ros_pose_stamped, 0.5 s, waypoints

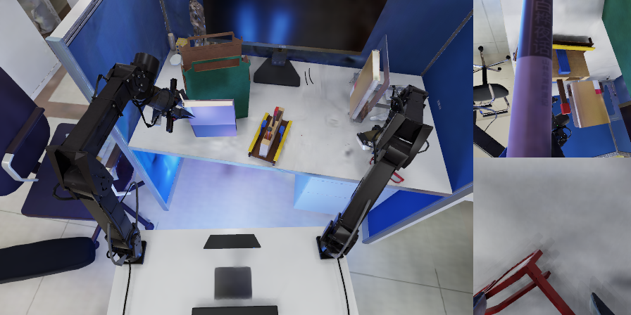R 307 -542 36, -33 1 -94, 94 -1 -33, 70. L 357 109 231, 11 -71 -69, 98 -3 19, 19. Camera -164 0 858, 50 -2 -86, -3 -100 1
right_pose: {position: {x: 0.3066, y: -0.5417, z: 0.0356}, orientation: {x: -0.701, y: -0.693, z: 0.115, w: 0.124}}
right_gripper: {position: 0.0703}
left_pose: {position: {x: 0.3568, y: 0.1088, z: 0.2307}, orientation: {x: 0.684, y: 0.616, z: -0.213, w: 0.329}}
left_gripper: {position: 0.0192}

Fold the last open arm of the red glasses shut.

right_pose: {position: {x: 0.2947, y: -0.5445, z: 0.0347}, orientation: {x: -0.700, y: -0.694, z: 0.118, w: 0.124}}
right_gripper: {position: 0.0495}
left_pose: {position: {x: 0.3568, y: 0.1087, z: 0.2306}, orientation: {x: 0.684, y: 0.616, z: -0.213, w: 0.328}}
left_gripper: {position: 0.0000}
